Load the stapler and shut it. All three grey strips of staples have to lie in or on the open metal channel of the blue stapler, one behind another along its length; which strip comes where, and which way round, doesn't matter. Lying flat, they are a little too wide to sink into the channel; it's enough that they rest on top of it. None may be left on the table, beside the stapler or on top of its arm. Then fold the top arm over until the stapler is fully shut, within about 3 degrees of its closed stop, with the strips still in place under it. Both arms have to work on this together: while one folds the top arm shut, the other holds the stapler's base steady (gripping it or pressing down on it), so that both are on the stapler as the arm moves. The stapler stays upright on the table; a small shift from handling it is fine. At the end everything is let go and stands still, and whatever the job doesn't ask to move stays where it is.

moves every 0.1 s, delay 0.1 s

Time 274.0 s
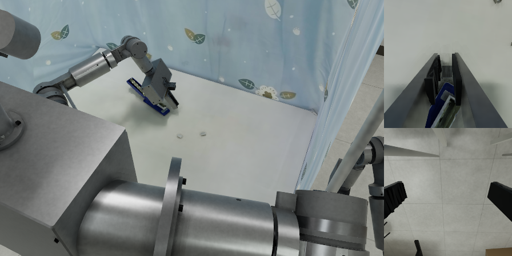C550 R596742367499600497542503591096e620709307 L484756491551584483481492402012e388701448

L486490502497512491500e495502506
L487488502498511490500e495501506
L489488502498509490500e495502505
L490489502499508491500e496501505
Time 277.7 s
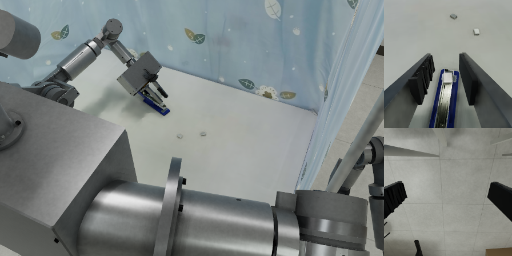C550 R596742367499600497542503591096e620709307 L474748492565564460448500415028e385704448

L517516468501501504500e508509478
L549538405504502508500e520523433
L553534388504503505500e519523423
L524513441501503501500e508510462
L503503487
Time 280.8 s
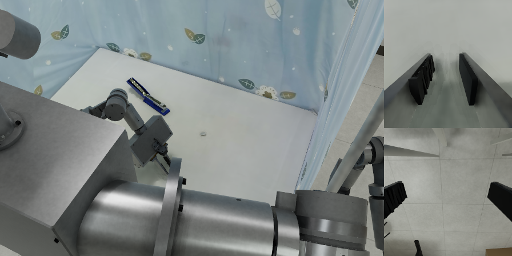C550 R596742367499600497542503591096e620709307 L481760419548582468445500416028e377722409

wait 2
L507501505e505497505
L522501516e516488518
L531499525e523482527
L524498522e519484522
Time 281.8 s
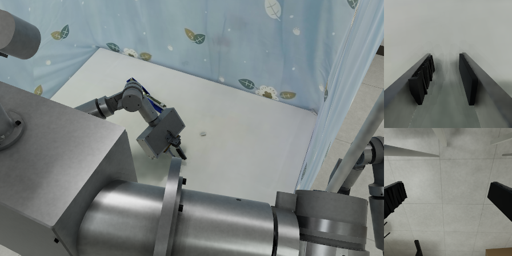C550 R596742367499600497542503591096e620709307 L492760427548582468446500416028e384715420

hold
L492503530502500502500e501496516
L473503593505500506500e501485551
L458492632505500506500e499475574
L465484604502499503500e497476559
L486490544e498489525
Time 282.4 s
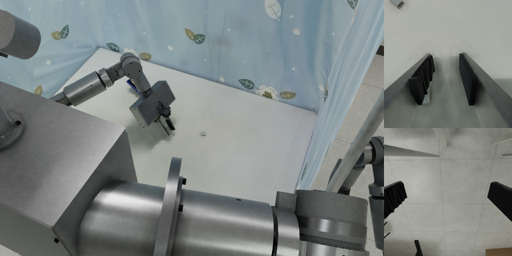C550 R596742367499600497542503591096e620709307 L479759465542586472445500417028e384710437

L499497508
hold
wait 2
L501507500e499501499
L502519500e499501499
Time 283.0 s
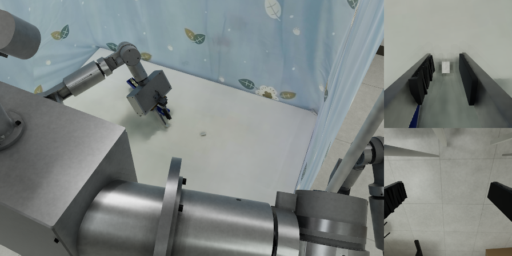C550 R596742367499600497542503591096e620709307 L477758472542587473446500416028e384707443

L501521500e499501499
L500510500e500500499
L500502500
hold
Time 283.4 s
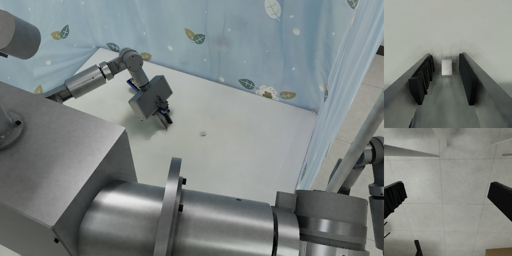C550 R596742367499600497542503591096e620709307 L477764472542587473446500416028e384707443

hold
hold
L500500500500501500482
L500500500500501500482
L500500500500500500494
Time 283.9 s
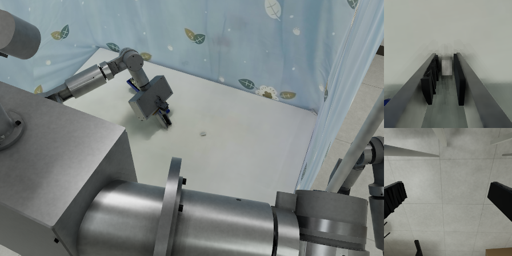C550 R596742367499600497542503591096e620709307 L477764472542587472445500416014e384707443

hold
hold
hold
L500494500
L500488500
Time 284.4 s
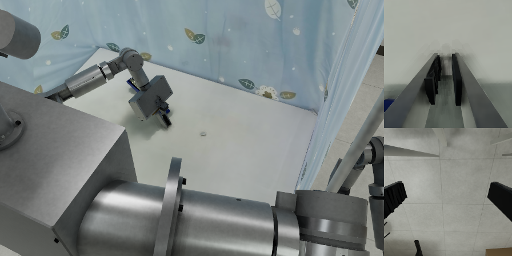C550 R596742367499600497542503591096e620709307 L477763472541587472445500416012e384707443

L501486500
L501486500
L500486500
L500486500
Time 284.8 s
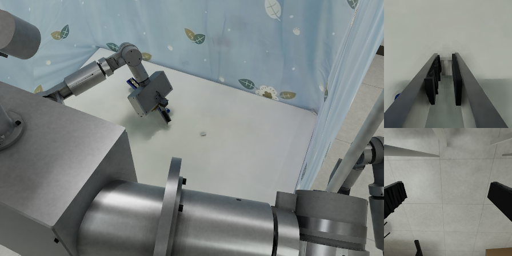C550 R596742367499600497542503591096e620709307 L477758472541587472445499416012e384706444

L501487501
L501489501e497498506
L500495500e496500505
hold
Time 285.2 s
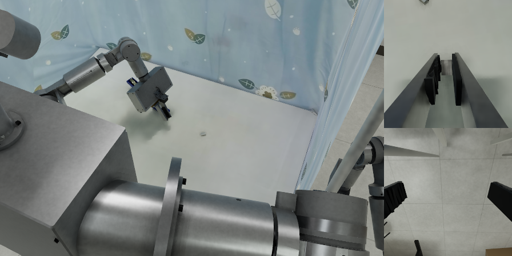C550 R596742367499600497542503591096e620709307 L478753472542587472445499416012e384705445

hold
hold
L496500517501499500500e500496506
L485499552501498500500e502486520
L477497569500498500500e503477529
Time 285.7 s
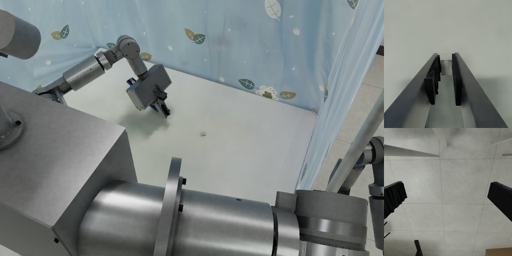C550 R596742367499600497542503591096e620709307 L475753479542587473446500416012e384704447

L482496550e502481523
L493498519e500493509
L499498503
hold
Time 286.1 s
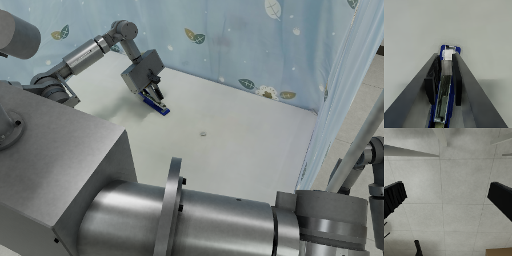C550 R596742367499600497542503591096e620709307 L469752495542587474447500415012e385698455

hold
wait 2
L500504500e499502500
L499511500e498503499
L499512500e498503499
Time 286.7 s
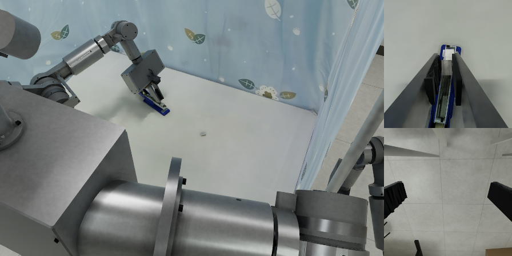C550 R596742367499600497542503591096e620709307 L469754495542587474447500415012e385698455

L499505500e499502499
hold
hold
hold
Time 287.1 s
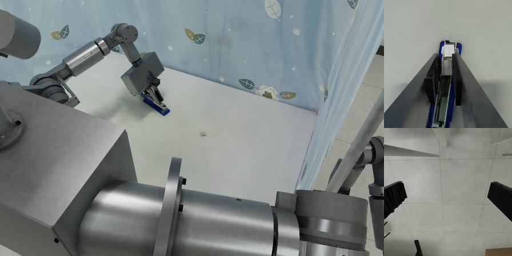C550 R596742367499600497542503591096e620709307 L469755495542587474447500415012e384698455

hold
L500500500500500500516
L500500500500500500516
hold
hold
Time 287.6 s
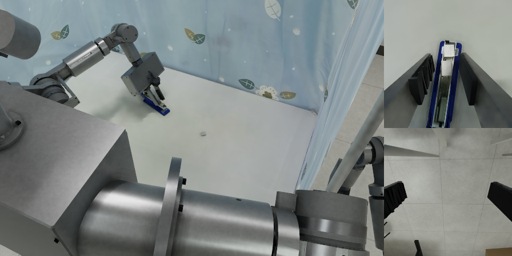C550 R596742367499600497542503591096e620709307 L469755495542587474447500415028e384698455

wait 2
L500494500
L500488500
L501487500
L501487500
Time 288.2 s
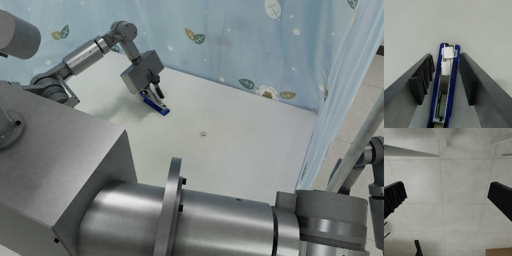C550 R596742367499600497542503591096e620709307 L469752495542587474447500415028e385698455

L501486501
L500486501
L500486500
L501489500
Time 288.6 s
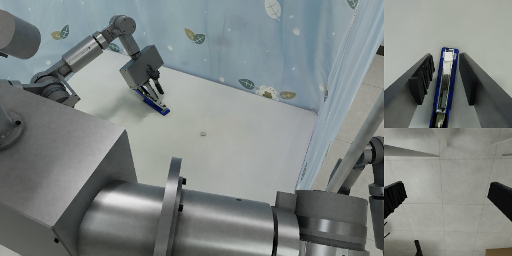C550 R596742367499600497542503591096e620709307 L469746495542587474447500415028e385697456

L501495501
hold
hold
hold
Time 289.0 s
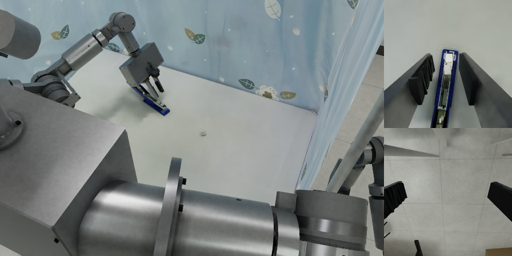C550 R596742367499600497542503591096e620709307 L469744495542587474447500415028e386696456

L501501499500498500500e500502499
L505505497500496501500e501503495
L510511495500493503500e504503492
L515514492501489504500e506505487
L519517489501487504500e507507483
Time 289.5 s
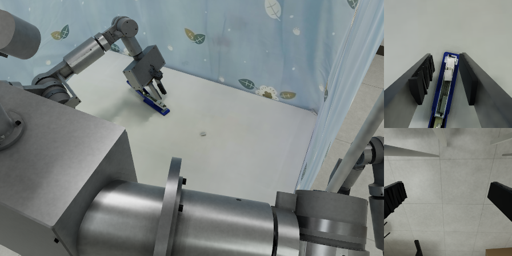C550 R596742367499600497542503591096e620709307 L472747494542588478455499411028e387697453

L522518486501486503500e508508480
L525518483502484502500e508509477
L528517480502483501500e508509475
L529515477502483500500e509507474
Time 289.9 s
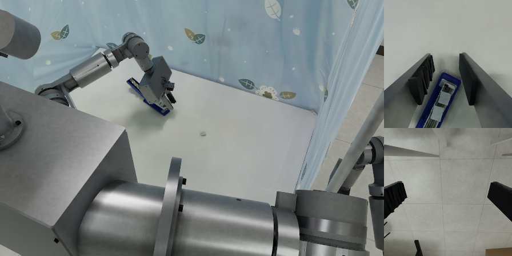C550 R596742367499600497542503591096e620709307 L485756487543590493482501402028e391701443

L531512475502484499500e508506473
L532508473501485497500e508505473
L531504471500486495500e506506473
L530502470500487494500e505505474
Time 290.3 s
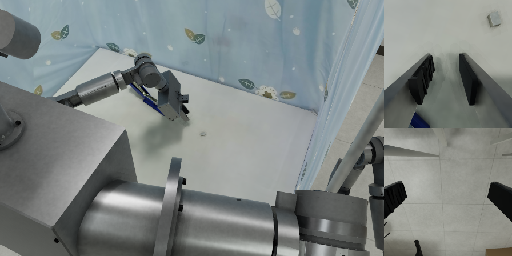C550 R596742367499600497542503591096e620709307 L497759478546588505504503400028e394703433

L528499471500489494500e504504476
L524497473499491494500e504503480
L520497477499493494500e503502483
L515497483499496496500e502501488
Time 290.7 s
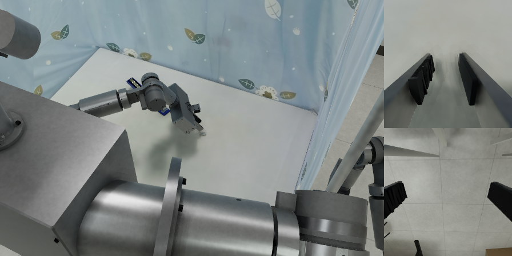C550 R596742367499600497542503591096e620709307 L509758467553584513521501402028e396705424

L508498490499498498500e502500494
L503499496e500501497
hold
hold
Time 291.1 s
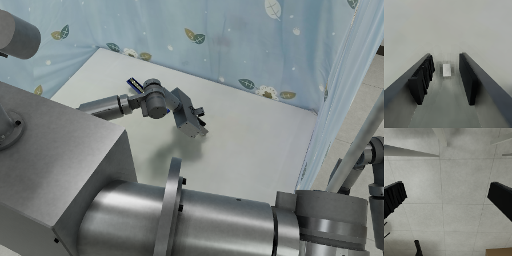C550 R596742367499600497542503591096e620709307 L513757463556582513524500403028e397705420

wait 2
L500507500e499501499
L499519501e498503498
L499521501500499500500e498503499
L499511500e499501500
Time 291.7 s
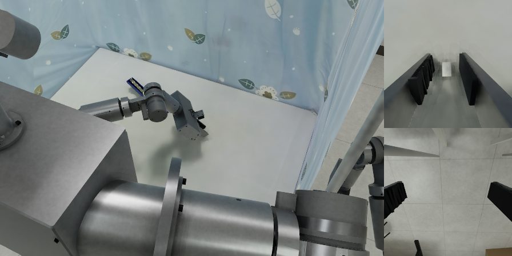C550 R596742367499600497542503591096e620709307 L513762463556582514524500403028e396705420

L499502500
hold
hold
hold
L500500500500500500481
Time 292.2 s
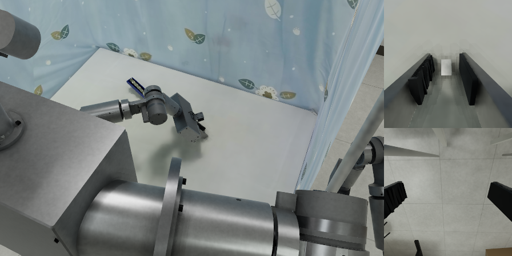C550 R596742367499600497542503591096e620709307 L513764463556582514525500403028e396706420

L500500500500500500481
L500500500500500500495
hold
hold
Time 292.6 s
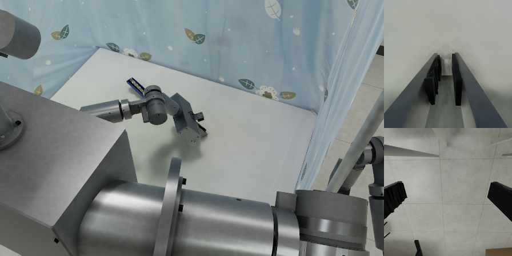C550 R596742367499600497542503591096e620709307 L513764463556582514525500403012e396706420

hold
L500494500
L500488500
L500489500
L500494500e497500509
Le497500509
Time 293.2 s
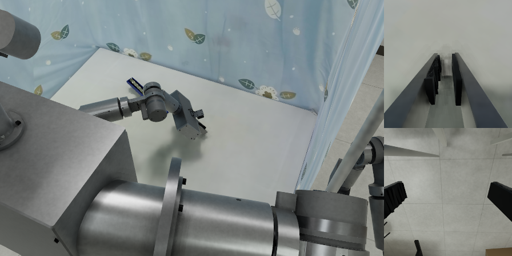C550 R596742367499600497542503591096e620709307 L513760463556582514525499403012e396706420

hold
hold
hold
hold
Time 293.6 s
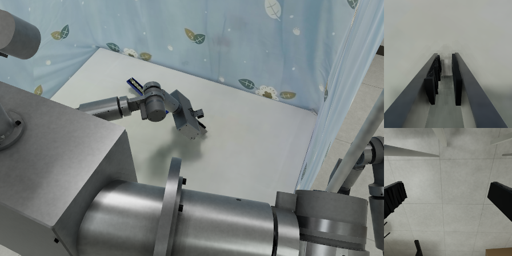C550 R596742367499600497542503591096e620709307 L512760463556582514525500403012e395706422

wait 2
L499501502e500499501
L494502508501502502500e500499505
L486502516501504504500e499498510
L481501523500505505500e498498514
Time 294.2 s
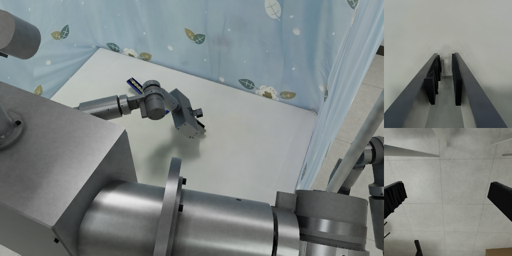C550 R596742367499600497542503591096e620709307 L510760465554583513522501403012e395706424

L476501527500507506500e498497517
L472499529500509506500e496497520
L470496531499511505500e495496522
L468493531499513504500e495495524
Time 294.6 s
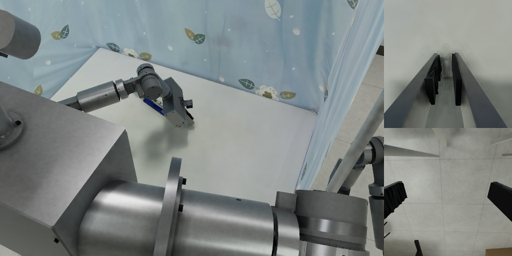C550 R596742367499600497542503591096e620709307 L499761477547588506509502400012e393704432

L467490529498514503500e494494525
L467487527497515502500e494493525
L469483524497516499500e493493525
L471480521497516497500e492493524
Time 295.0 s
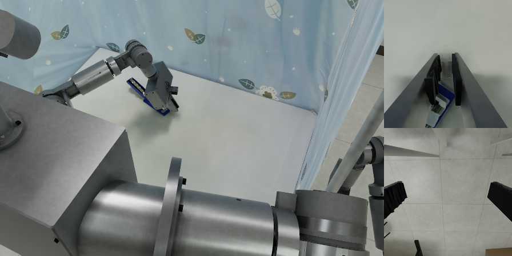C550 R596742367499600497542503591096e620709307 L484756488543590492485498401012e391702442

L473478520498516496500e493492522
L476477517499515494500e493493520
L478477514499514494500e493494518
L481479511499513494500e494493516
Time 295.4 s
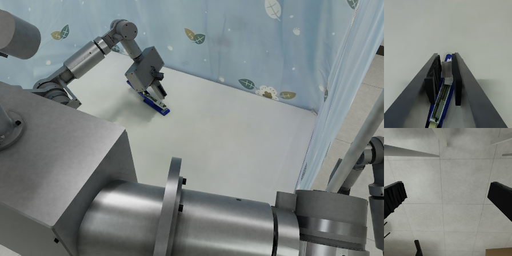C550 R596742367499600497542503591096e620709307 L472747495546586478461497408012e388699451

L485482509499510494500e495495512
L489487506499507495500e496497509
L494492503500504497500e498498505
L498497502e499499501
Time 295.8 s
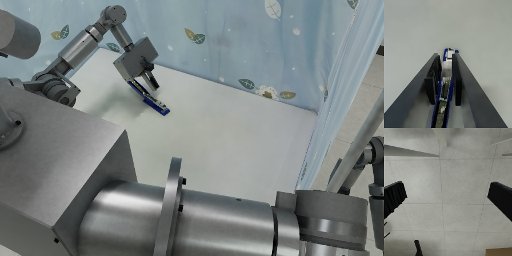C550 R596742367499600497542503591096e620709307 L465739498549582470448500415012e385697456

hold
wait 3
L501516500e498503499
L501547500e493510497
L498553499e492510496
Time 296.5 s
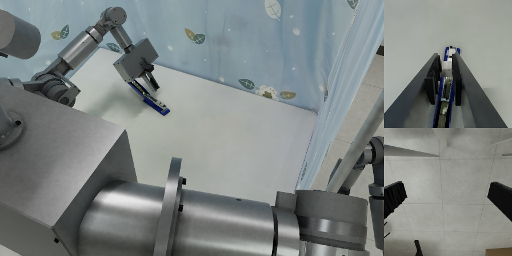C550 R596742367499600497542503591096e620709307 L466745499549582470447501415012e385697456

L497526498e497505498
L499504499
hold
hold
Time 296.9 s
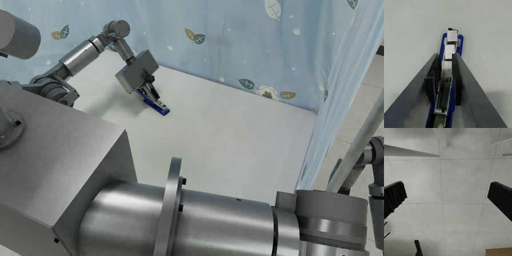C550 R596742367499600497542503591096e620709307 L465755499549582470447500415012e383700456

hold
L500500500500500500512
L500500500500500500512
hold
hold
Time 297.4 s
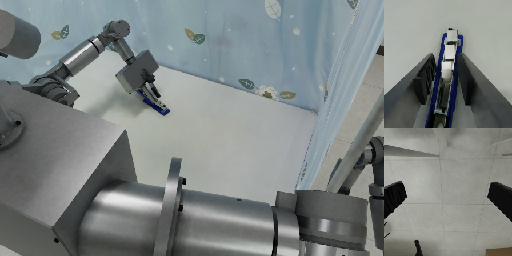C550 R596742367499600497542503591096e620709307 L465755499549582470447500415024e383700456

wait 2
L500494500
L500488500
L500489500
L500495500
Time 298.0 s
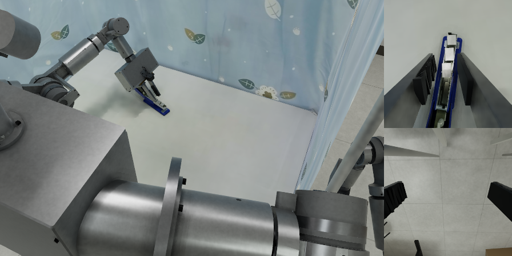C550 R596742367499600497542503591096e620709307 L465752499549582470447500415024e384699456

hold
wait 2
L503499500500499499500e501501498
L509498500501495497500e501507491
L515496501502490494500e501515481
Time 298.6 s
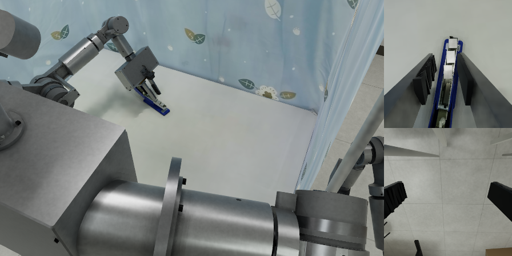C550 R596742367499600497542503591096e620709307 L467751499551581471449501414024e384700454

L518493502502486491500e501520472
L516491504501482488500e500524464
L508489508500477487500e499526456
L496488513499473487500e498526451
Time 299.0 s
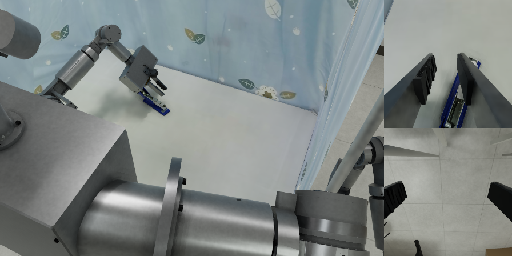C550 R596742367499600497542503591096e620709307 L473747502568573489474510404024e384709441

L482489517498471486500e495524448
L465492520497470487500e494521447
L450496521497469489500e493517448
L439500519497470491500e492514450
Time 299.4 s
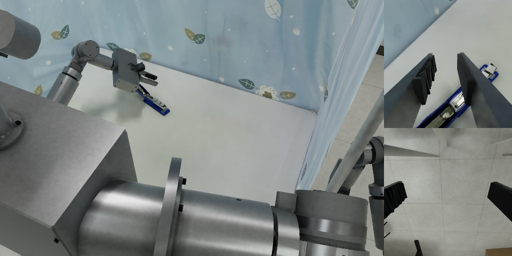C550 R596742367499600497542503591096e620709307 L462741511579557523522509403024e382718419

L435503514497473493500e492510456
L438503510497477494500e493506463
L450504506498483496500e495503473
L470503502499490498500e497502484
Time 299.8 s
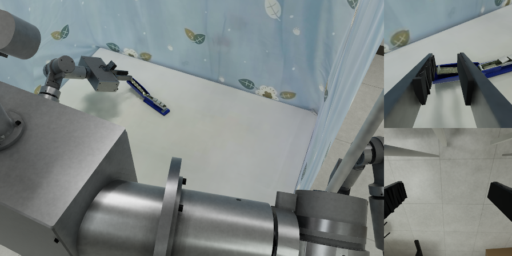C550 R596742367499600497542503591096e620709307 L435741518570551551558501419024e380722401

L490502500499497499500e498501494
hold
hold
hold
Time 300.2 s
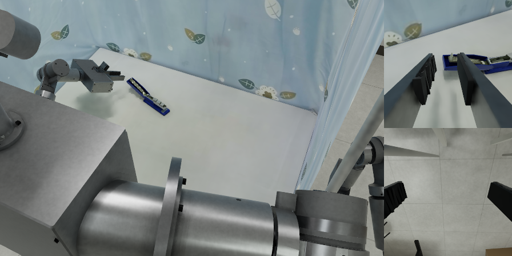C550 R596742367499600497542503591096e620709307 L430742518567550554563500422024e379723398

hold
R500502499e500500497
R500508495500497500500e500500490
R500517488499494500500e501500480
R501524481498493500500e502498471
R501529476498490499500e503495464
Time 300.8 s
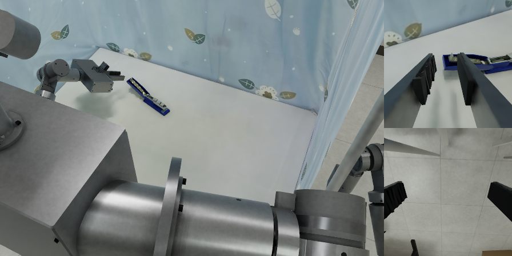C550 R596747364499600497537503593096e621709301 L430742518567550554563500422024e379723398

R501533469498487499500e503492458
R502535462497486499500e504487453
R502535457496484499500e505482452
R502534451496482499500e506476451
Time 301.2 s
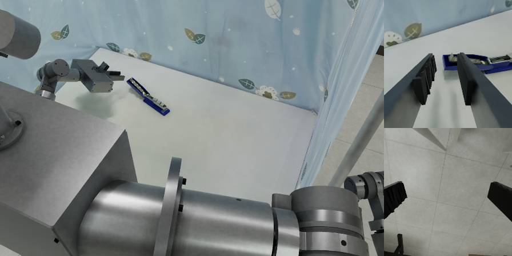C550 R597761351502600494517505598096e622704282 L430742518567550554563500422024e379723398

R502531449497480500500e507470452
R501527446496479500500e508465456
R500522444496478500500e509462463
R498518444496477502500e510459467
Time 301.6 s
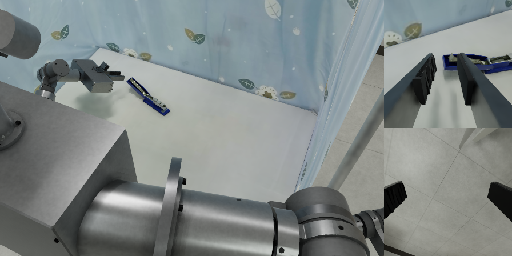C550 R598774330504600492485509599096e626691263 L430742518567550554563499422024e379723398

R497514447496478502500e510459475
R496510449496479503500e510460481
R494506453496480504500e510462486
R494502458497482503500e509466491
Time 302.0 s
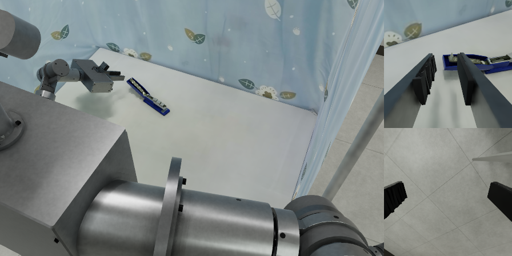C550 R596780309503599489453511587096e630674252 L430742518567550554563499422024e379723398

R494500464498485503500e508470494
R494499469498488504500e506475497
R495499478498491503500e505483499
R497499487498495501500e503492501
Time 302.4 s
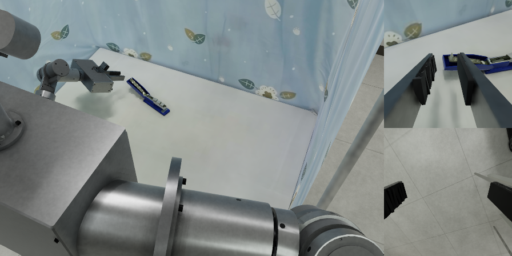C550 R593780295500599487434510575096e633661250 L430742518567550554563499422024e379723398

R499500496e501498500
hold
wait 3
R494501501501500502500e498501498
R477506505502503506500e492510492
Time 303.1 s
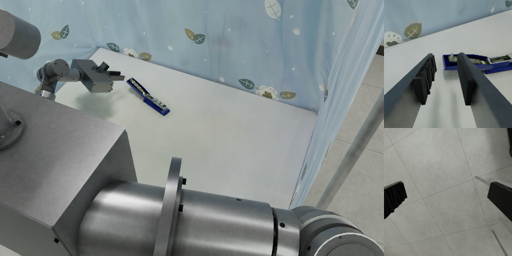C550 R592780293499599487432509573096e632662248 L430742518567550554563499422024e379723398

R453510510504507512500e482523485
R431512522508510518500e472533479
R413509534510513523500e462544478
R397502550513515527500e452553481
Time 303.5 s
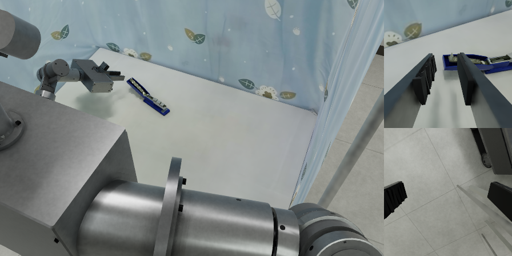C550 R568784300476597497442488580096e623672243 L430742518567550554563499422024e379723398

R389490568516517529500e443560487
R387474583518518531500e435564495
R390457595520518533500e428565505
R398439602520518533500e423562517
